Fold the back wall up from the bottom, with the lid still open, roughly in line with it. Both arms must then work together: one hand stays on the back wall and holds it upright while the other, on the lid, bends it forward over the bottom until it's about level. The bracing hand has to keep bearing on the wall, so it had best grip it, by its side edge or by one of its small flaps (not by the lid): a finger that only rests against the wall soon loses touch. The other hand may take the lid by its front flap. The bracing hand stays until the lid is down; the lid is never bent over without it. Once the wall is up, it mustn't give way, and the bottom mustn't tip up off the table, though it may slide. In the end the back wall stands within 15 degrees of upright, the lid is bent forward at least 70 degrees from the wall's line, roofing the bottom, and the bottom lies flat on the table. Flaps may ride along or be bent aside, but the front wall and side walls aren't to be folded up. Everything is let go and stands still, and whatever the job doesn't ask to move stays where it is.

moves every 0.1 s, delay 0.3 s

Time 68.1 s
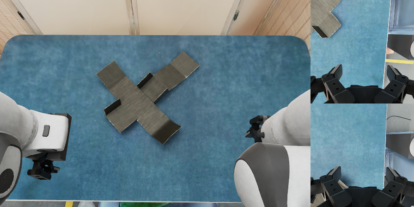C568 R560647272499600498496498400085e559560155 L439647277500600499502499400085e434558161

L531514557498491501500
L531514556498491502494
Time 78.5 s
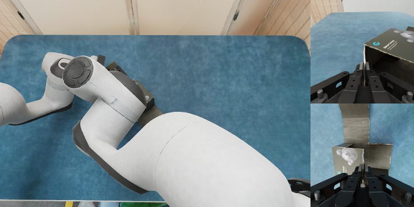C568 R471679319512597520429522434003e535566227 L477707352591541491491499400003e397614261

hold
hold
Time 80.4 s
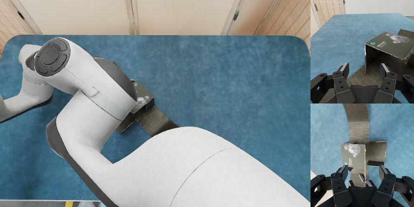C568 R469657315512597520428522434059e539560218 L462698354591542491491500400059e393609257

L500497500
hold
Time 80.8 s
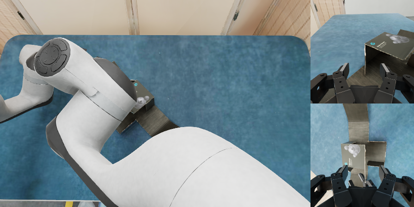C568 R469657315512597520428522434059e539560218 L462698354591541491491500400059e393609257

hold
hold
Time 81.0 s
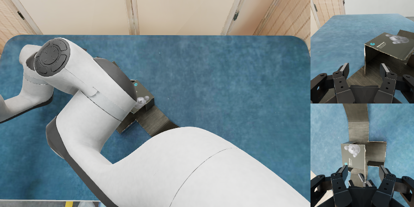C568 R469657315512597520428522434059e539560218 L462698354591541491491500400059e393609257

hold
hold
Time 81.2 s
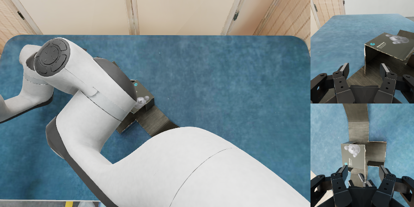C568 R469657315512597520428522434059e539560218 L462698354591541491491500400059e393609257

hold
hold
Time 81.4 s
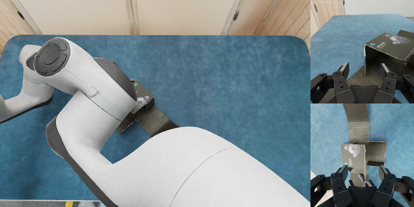C568 R469657315512597520428522434059e539560218 L462698354591541491491500400059e393609257

hold
hold
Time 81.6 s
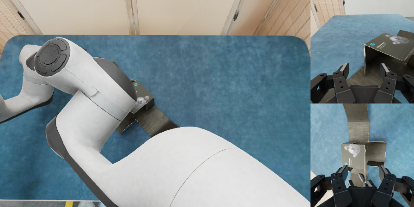C568 R469657315512597520428522434059e539560218 L462698354591541491491500400059e393609257

hold
hold
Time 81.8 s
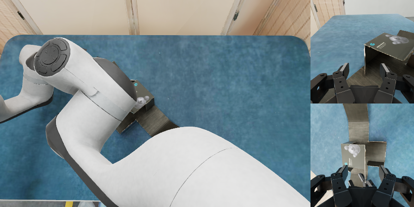C568 R469657315512597520428522434059e539560218 L462698354591541491491500400059e393609257

hold
hold
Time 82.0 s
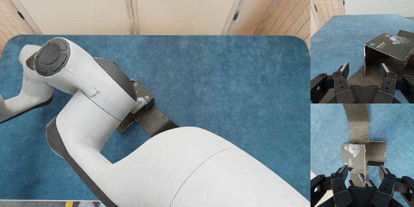C568 R469657315512597520428522434059e539560218 L462698354591541491491500400059e393609257

done
